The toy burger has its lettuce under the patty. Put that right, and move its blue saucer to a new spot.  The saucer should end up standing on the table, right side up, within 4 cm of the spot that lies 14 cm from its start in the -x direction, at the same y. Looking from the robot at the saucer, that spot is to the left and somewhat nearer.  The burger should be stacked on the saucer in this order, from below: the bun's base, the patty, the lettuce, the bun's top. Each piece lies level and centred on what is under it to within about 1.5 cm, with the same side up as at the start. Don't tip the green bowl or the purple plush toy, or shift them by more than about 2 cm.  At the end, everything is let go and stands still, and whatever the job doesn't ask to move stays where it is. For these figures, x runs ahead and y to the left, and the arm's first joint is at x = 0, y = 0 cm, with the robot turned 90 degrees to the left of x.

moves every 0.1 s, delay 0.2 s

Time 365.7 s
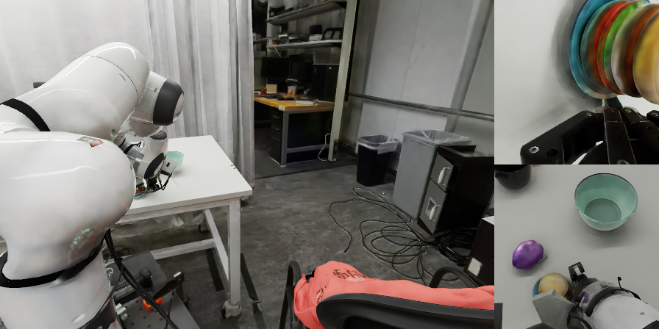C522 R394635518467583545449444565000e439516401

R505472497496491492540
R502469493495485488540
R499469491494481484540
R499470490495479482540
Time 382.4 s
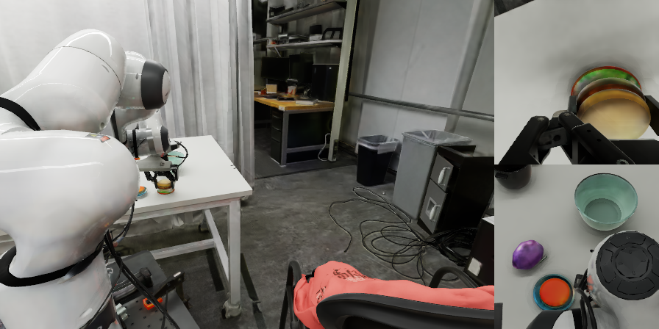C522 R412631515501598521400500503068e431510399

R459479485
R455486482
R460492481
R466496482
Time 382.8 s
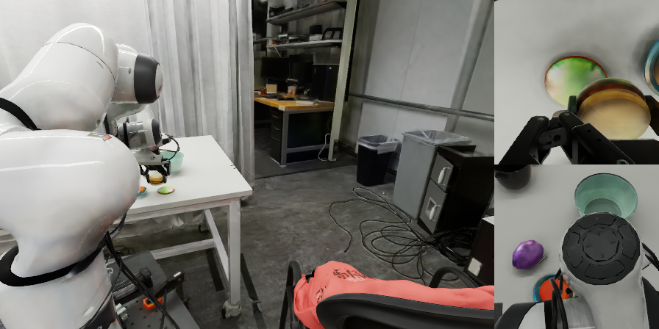C522 R399625513500598521400500503068e426508398

R474497484
R480498486
R485499488
R489500490
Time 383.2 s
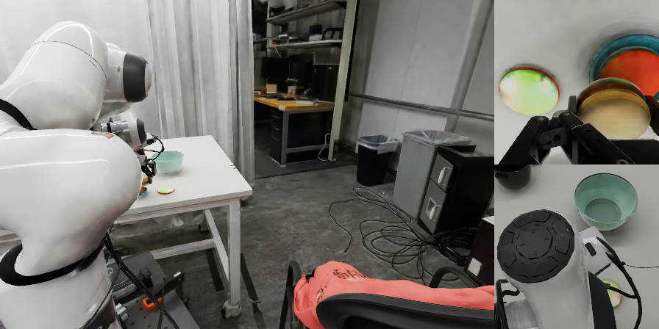C522 R389626511500598521400499503068e422508398

R492501491
R496501492
R498503494
R500505494
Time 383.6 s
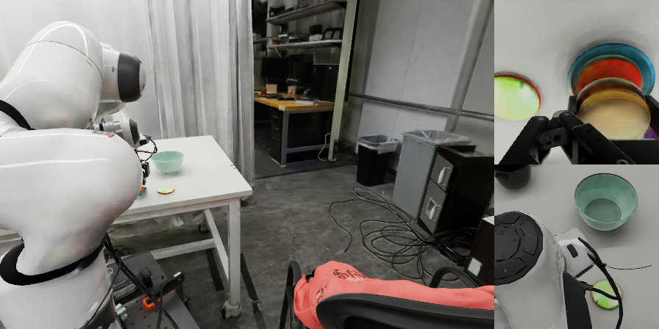C522 R384626509500598521400499503068e419508397

R501506495
R502508496
R503509497
R504508498
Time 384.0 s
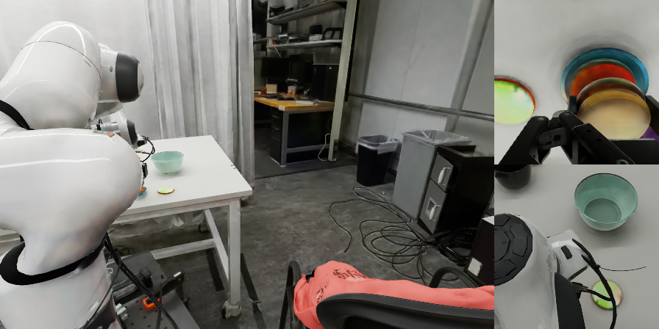C522 R383627508500598520400500503068e418508397

R504507499
R503505500
R502503501
R502502501
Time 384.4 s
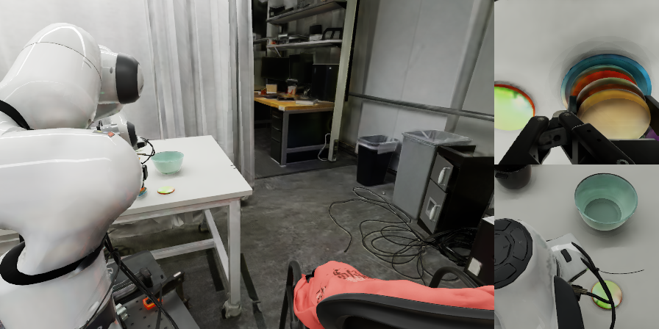C522 R383629508501598519400500503068e418509397

R502502501
R502502501
R502502501
hold
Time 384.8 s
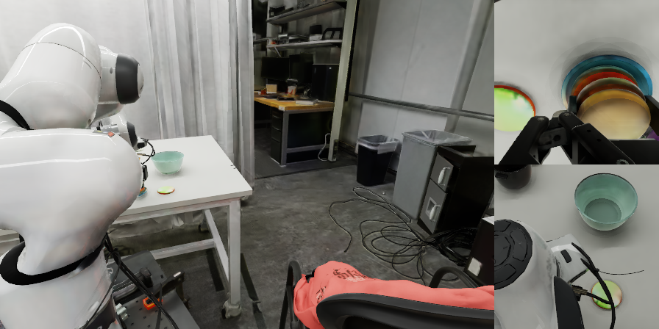C522 R383629508502598520400501504068e418509397

hold
hold
hold
hold
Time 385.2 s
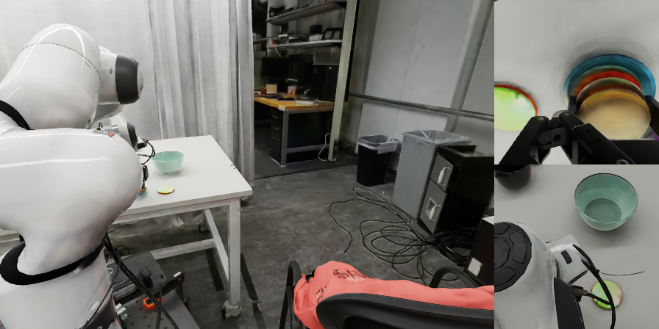C522 R384629508502598521400501504068e418509397

hold
R500499500500500500521
R500498500500500500521
R500498500500500500521
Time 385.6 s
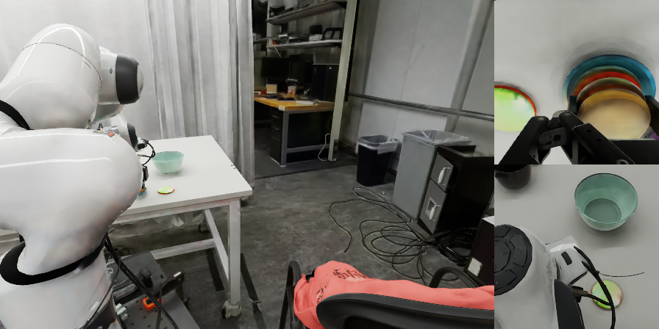C522 R383629508502598521400501504072e418509397

R500498499500500500513
R500499499
hold
hold
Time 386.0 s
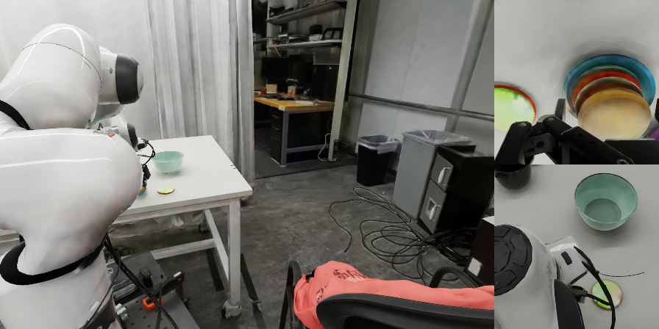C522 R383629508501598521400501504088e418509397

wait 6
R500498500
R501496501
R501494501
R501493501
R501492501
R501494501
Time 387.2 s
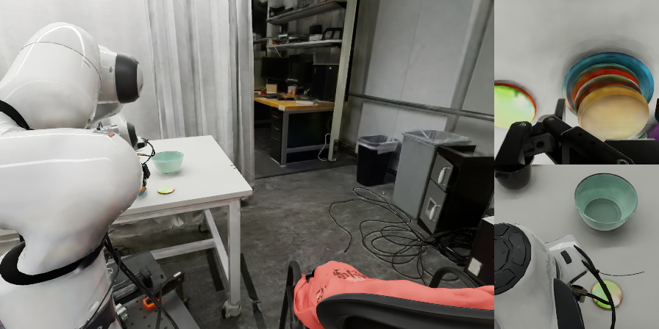C522 R383628508501598522400501504088e418508397

R502495500
R502498499
R502500498
R502500498
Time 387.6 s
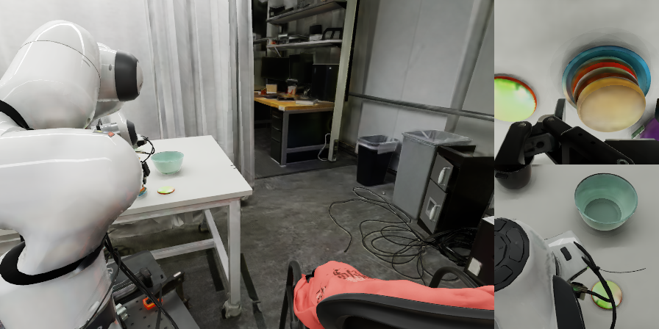C522 R383626509501597522400500504088e418507397

R502501498
R502500498
R502500498
R502500498
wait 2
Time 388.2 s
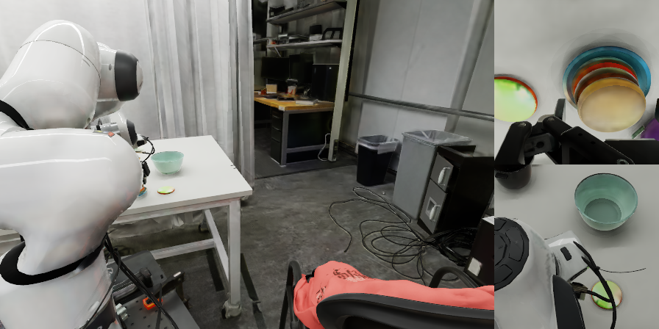C522 R383626509502598522400501504088e418507397

hold
hold
hold
R498500501
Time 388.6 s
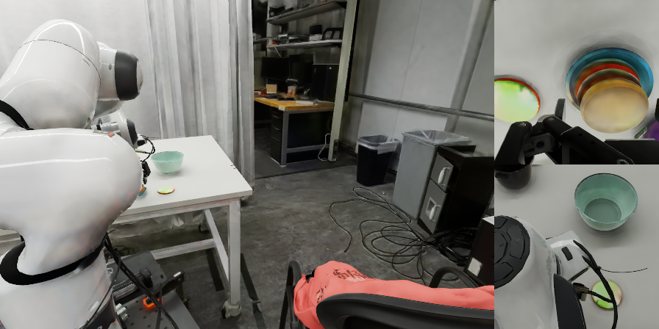C522 R384626508502598521400501504088e418507397

R498500501
R498500501
R498500501
R498500501
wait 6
R499502500499500501460
R498502501499500501460
R498502501500500501460
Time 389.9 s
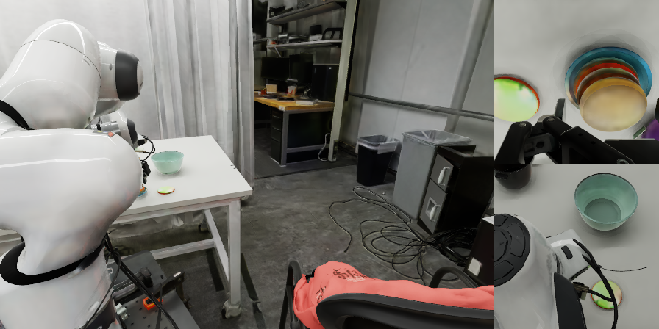C522 R384626508502598521400501504085e419507397

R498502502500500500468
R499503501500500500477
R499503501500500500485
R500499501500500500485
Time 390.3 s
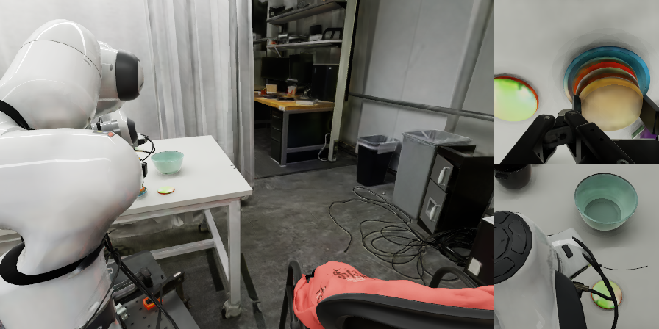C522 R383625509501598520400500504060e419507397

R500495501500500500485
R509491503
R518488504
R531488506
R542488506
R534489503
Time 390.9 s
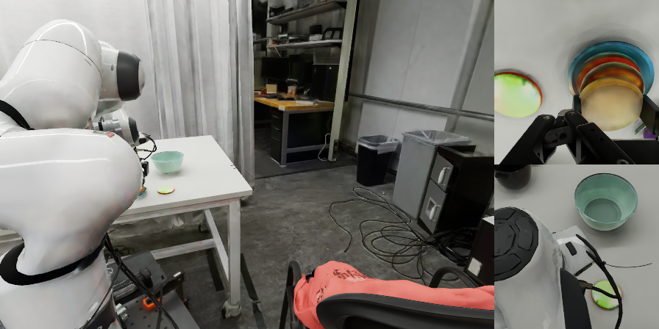C522 R387624510501598521400500504060e421507397

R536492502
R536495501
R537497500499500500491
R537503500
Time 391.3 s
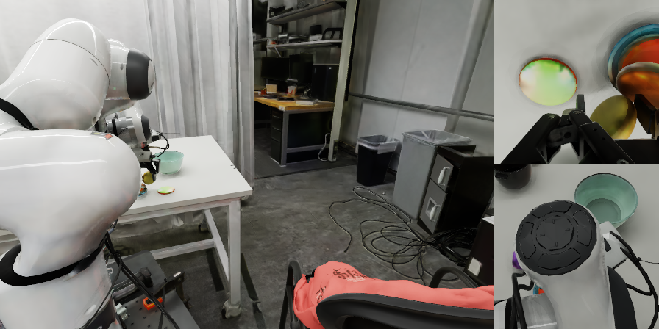C522 R399623514501598521400500504047e426506398

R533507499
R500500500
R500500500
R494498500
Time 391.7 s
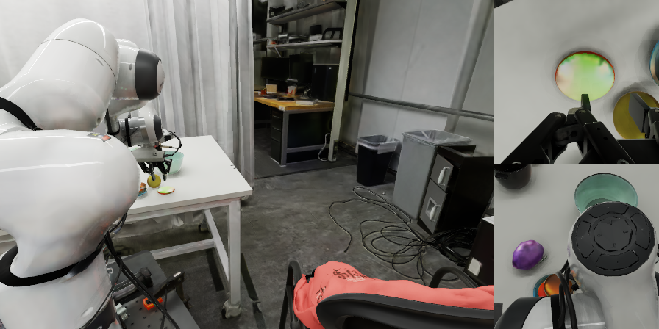C522 R410624515502598520400501505044e430506398

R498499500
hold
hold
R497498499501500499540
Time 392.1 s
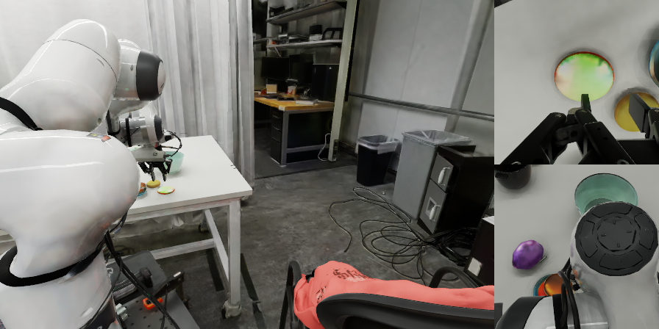C522 R408623515501598520400500504044e430507398

R493497499502500499540
R485496497503499499540
R478496496505498499533
R469496494509496499524
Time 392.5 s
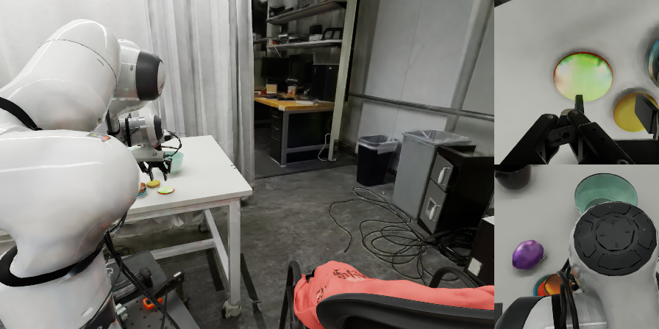C522 R407623515500598520400500503064e429507398

R463496492512495499516
R463498488512496498507
R468498486510497497500
R477496487508499497500
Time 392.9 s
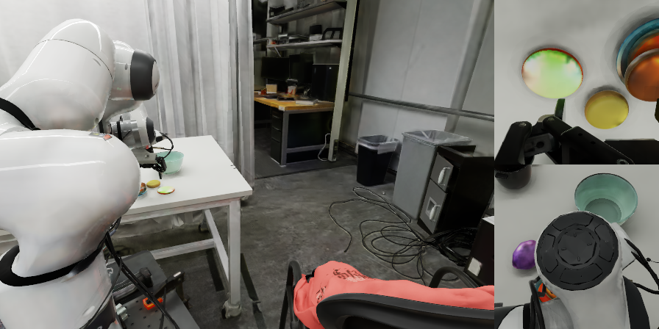C522 R393624514498596529400498497088e425506398

R484497489506500498500
R490499491505501498500
R494500492504501498500
R498499494503501498500
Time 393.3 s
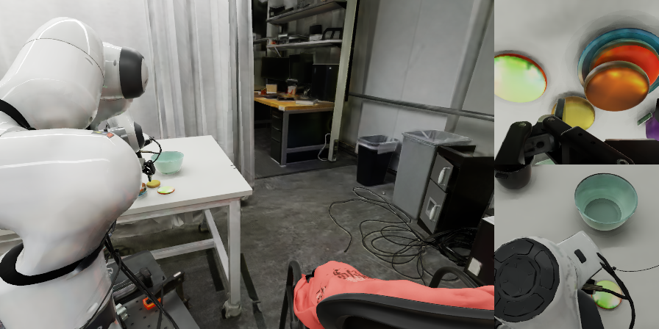C522 R386625512498595532400499495088e421506397

R500501496503501498500
R502503497503501498500
R503506497503501498500
R502506498503501498500
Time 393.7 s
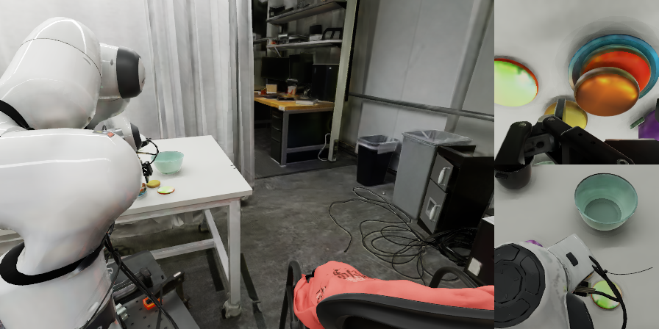C522 R385626512498595531400499495088e420506397

R502507498504501499500
R501507499504501499500
R502506500504501499500
R502506500504501499500
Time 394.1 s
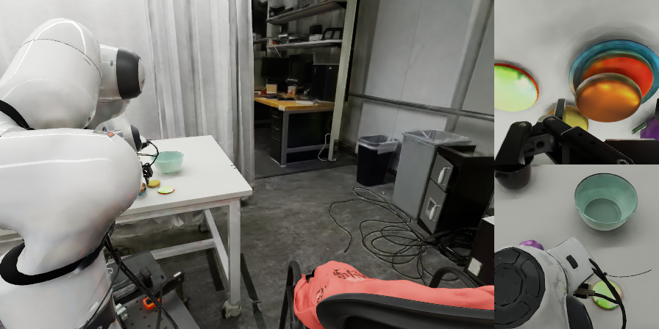C522 R385628511498595531400499495088e420507397

R501503501504501499500
R501501501504501498500
R501500501504501498500
R501500501504501498500
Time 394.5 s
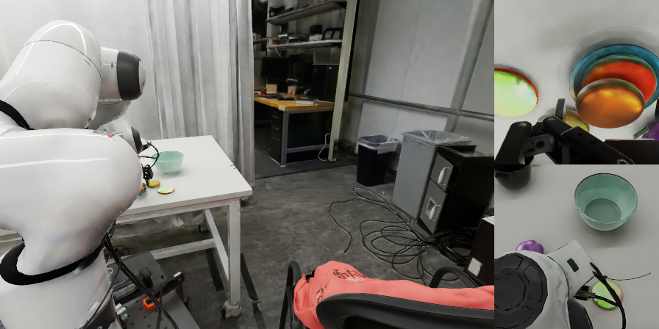C522 R385629511498595531400499495088e419507397

R501499501504501499500
R501500500503501499500
hold
hold
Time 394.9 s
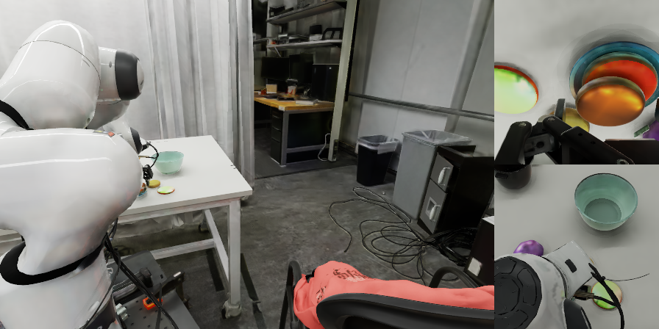C522 R385629511499594534400501496088e419508397

hold
R500498499
R500498499
R500498499
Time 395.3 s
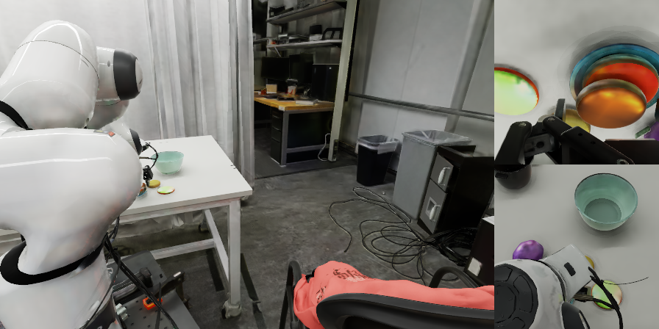C522 R385630511500594535400501496088e418508397

R500498499500500500460
R500498499500500500460
R500498499500500500462
R500498499499500500471
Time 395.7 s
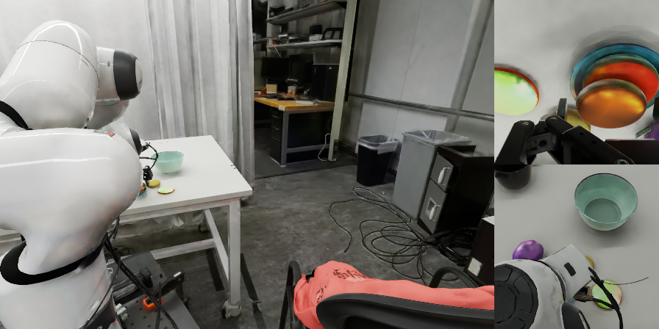C522 R385630511500594535400501496072e418507397

R500499499499500500480
R501500498499500500480
R501500498499500500480
hold
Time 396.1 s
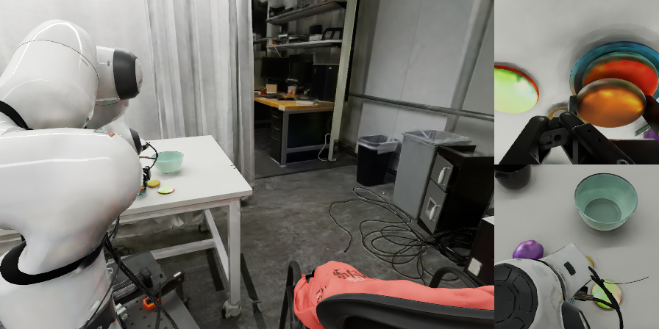C522 R385629511500594535400501496067e418507397

hold
hold
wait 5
R500496500
R499493500
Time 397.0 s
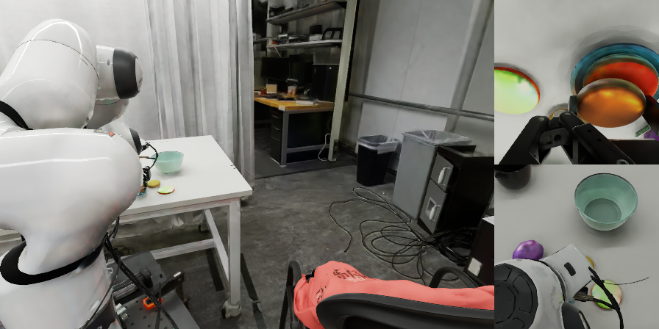C522 R386629511500594534400501497067e418507397

R497487498
R495482495
R493488492
R493495490
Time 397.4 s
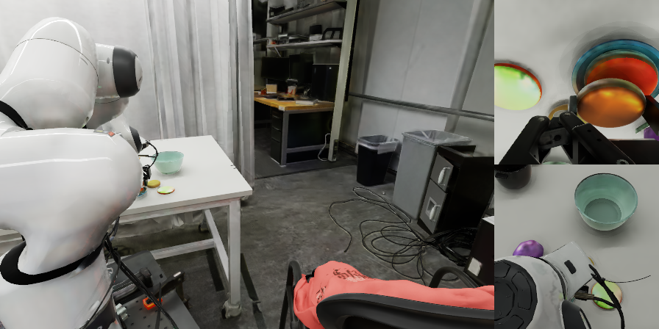C522 R385626511500594535400501497067e418505396

R493502489
R494505491
R495507495
R495508498
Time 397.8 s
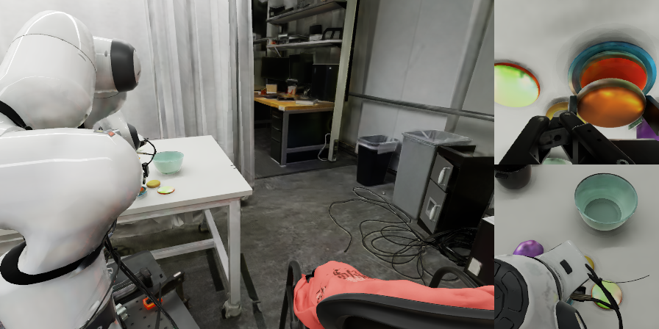C522 R384625509500594533400501496067e418503395

R496506500
R496507502
R496507503
R496507504
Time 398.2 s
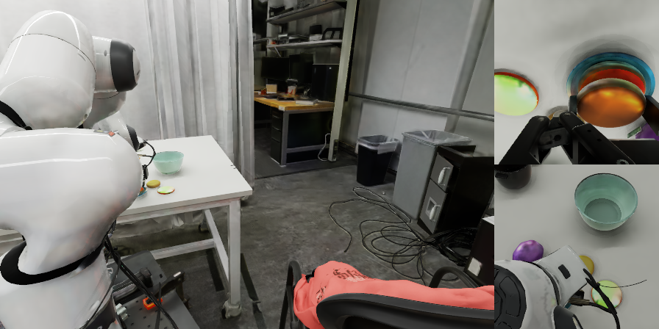C522 R384627507500595532400502496067e418503395

R495507504
R495507505
R495506505
R495506505
R495506506
R495506506
R496505506
R497504506
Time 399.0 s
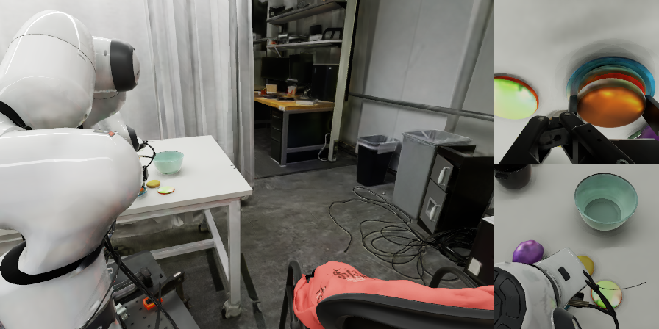C522 R384628507500595532400501496067e418503395

R499503506
R500501506
R500499505
R500499504
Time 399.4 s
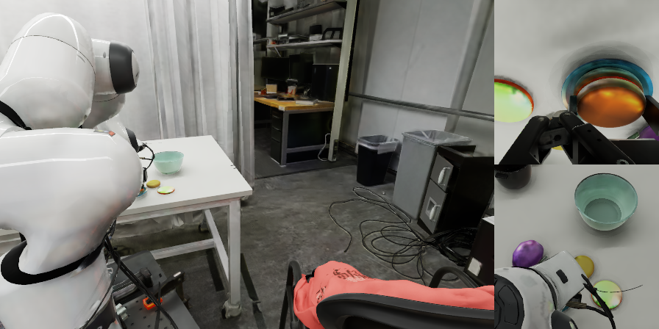C522 R383629507500594534400501497067e417504395

R500499502
hold
hold
hold
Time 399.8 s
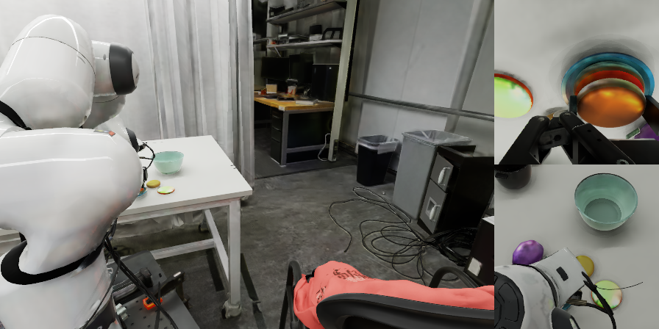C522 R383629509500594535400501496067e417505396

hold
R501500499500500500522
R501500499500500500522
R501500499500500500522
R501500499500500500513
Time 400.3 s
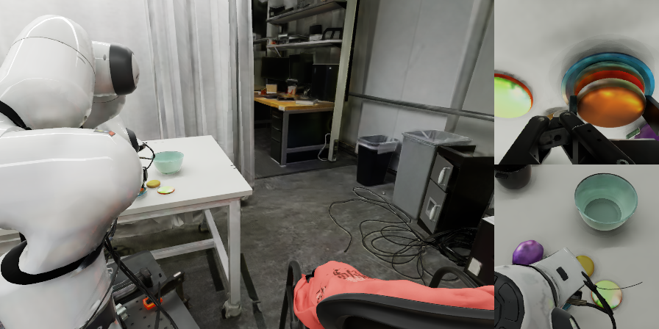C522 R383629508500594535400501496075e417505396

R500500499500500500505
hold
hold
hold
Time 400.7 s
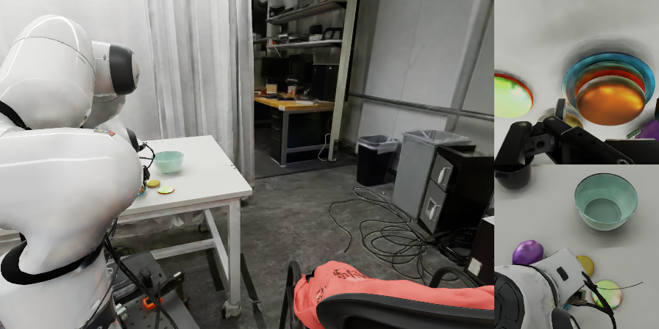C522 R383629508500594535400501496088e417505396

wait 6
R501495499
R501490499
R503483502
R505475506
R513474518505503500500
R521476529510506500500
R519484524508505500500
R519492529512507499493
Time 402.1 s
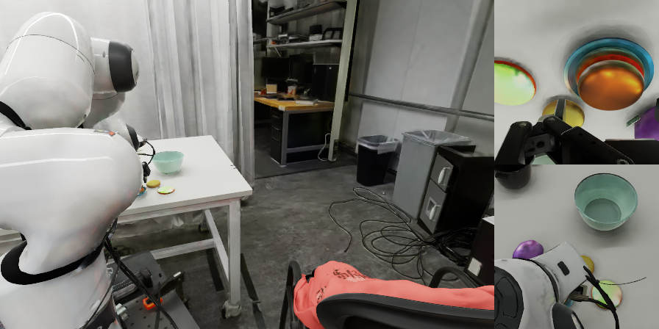C522 R387623514501592540400501500088e417504395

R517497534515508500493
R511499529513507500495
R510509531513506500500
R510515531513506500500
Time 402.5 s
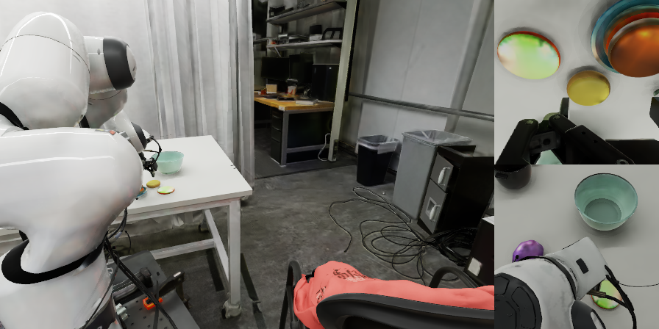C522 R393621521505586551400501508081e414506395

R509515530512505500500
R505520525509503499500
R501521520506502500500
R499521516505501500500
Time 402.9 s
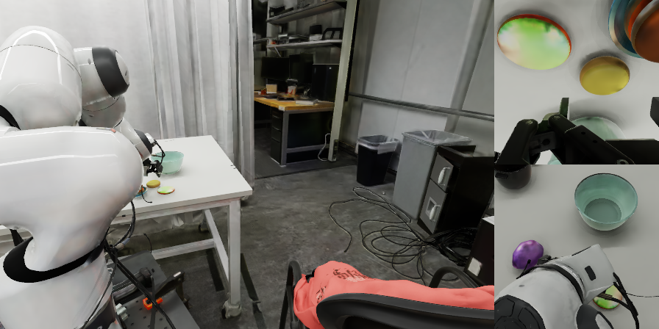C522 R397624526509581558401501513081e411512396

R496517511503500500500
R500500500500500500500
R500500500
hold
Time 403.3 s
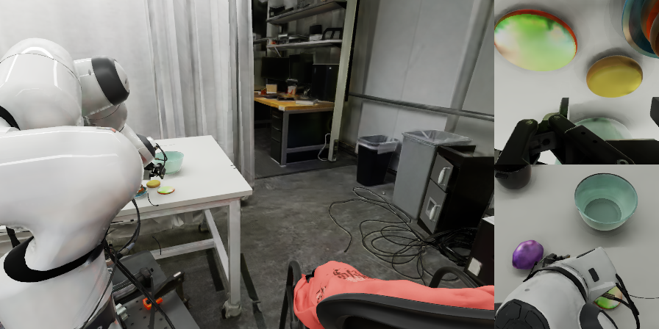C522 R398627528510580560401501514081e410516397

hold
R499499499498498500500
R498497500497497500500
R496497500494494500500
R495497501492491500500
R497499503488488500500
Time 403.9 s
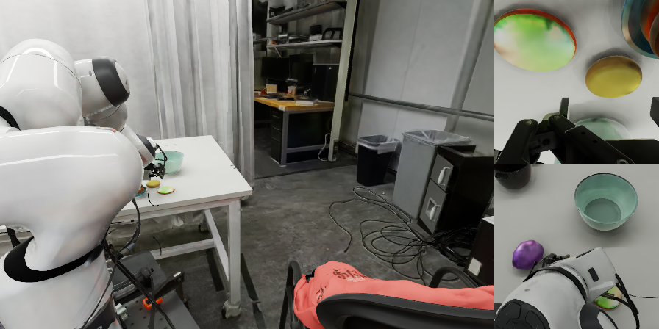C522 R397627528508581558401501511081e413516398

R499501504486486500500
R501499504489489500500
R502500505490489500500
R501505504489489500500
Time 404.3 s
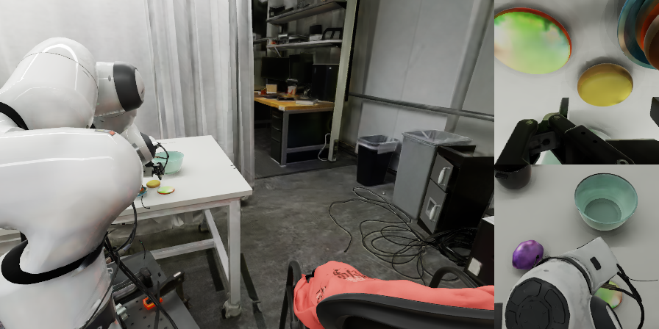C522 R396628527502586550400501501081e419516399

R499508503489489500500
R499510505492492501500
R501511506495495502500
R501513505497497502500
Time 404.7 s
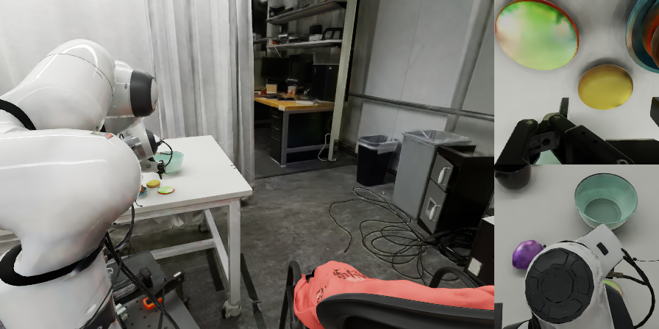C522 R396628527498590543400502491081e425518400

R500511505497498502500
R500511505498499502500
R500510505
R501508505
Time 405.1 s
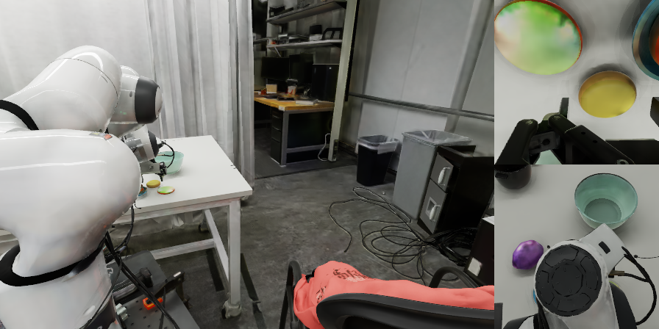C522 R396632527497591541401502489081e426521401

R500508505
R500508505
R500507505
R500506505
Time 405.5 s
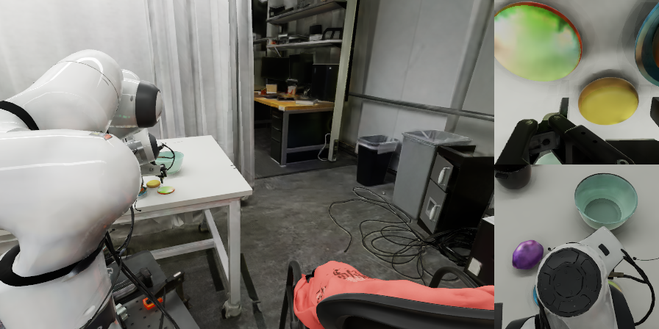C522 R396634527497591541401502489081e426523401

R500504505
R500502505
R500501505
R500501505
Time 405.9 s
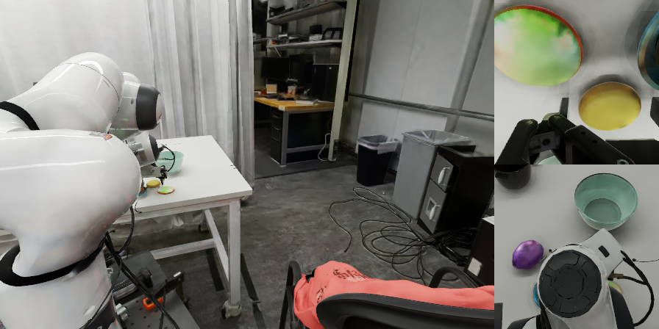C522 R396635527497591541401502489081e426524402

R500501504
R501502502
hold
hold
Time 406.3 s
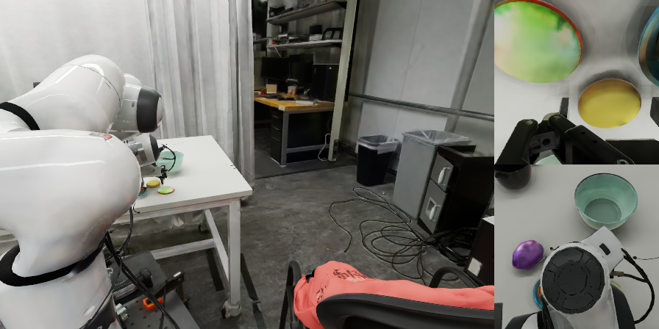C522 R396635528496591541401500489081e426525402

hold
hold
hold
hold
